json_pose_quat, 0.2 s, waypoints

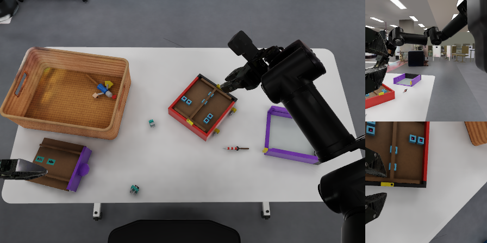R 618 -157 95, 29 41 -87, 82 -57 1, 28. L 267 297 289, 7 -99 -14, -3 14 -99, 18. Camera 146 -6 872, 39 -1 -92, 2 -100 2
{"right": {"position": [0.618, -0.157, 0.095], "rotation": [0.115, -0.854, -0.451, -0.233], "gripper": 0.028}, "left": {"position": [0.267, 0.297, 0.289], "rotation": [0.018, -0.036, 0.754, -0.655], "gripper": 0.018}}

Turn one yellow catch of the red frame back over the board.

{"right": {"position": [0.621, -0.150, 0.082], "rotation": [0.117, -0.862, -0.435, -0.232]}, "left": {"rotation": [0.016, -0.032, 0.753, -0.657], "gripper": 0.019}}
